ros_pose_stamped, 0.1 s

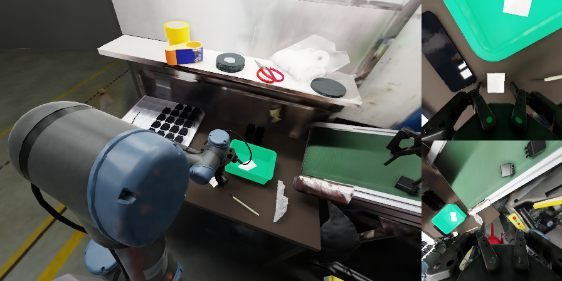R 378 -370 404, 0 0 -100, -65 -76 0, 60. L 399 118 10, 1 0 -100, -51 -86 -1, 69. Camera -6 20 778, 63 19 -75, 33 -94 3
right_pose: {position: {x: 0.3780, y: -0.3701, z: 0.4039}, orientation: {x: 0.938, y: -0.347, z: 0.001, w: 0.001}}
right_gripper: {position: 0.0596}
left_pose: {position: {x: 0.3994, y: 0.1177, z: 0.0104}, orientation: {x: -0.964, y: 0.266, z: -0.002, w: 0.003}}
left_gripper: {position: 0.0688}

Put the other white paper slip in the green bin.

right_pose: {position: {x: 0.3780, y: -0.3702, z: 0.4040}, orientation: {x: 0.938, y: -0.347, z: 0.000, w: 0.001}}
right_gripper: {position: 0.0599}
left_pose: {position: {x: 0.3994, y: 0.1177, z: 0.0104}, orientation: {x: -0.964, y: 0.265, z: -0.002, w: 0.003}}
left_gripper: {position: 0.0283}
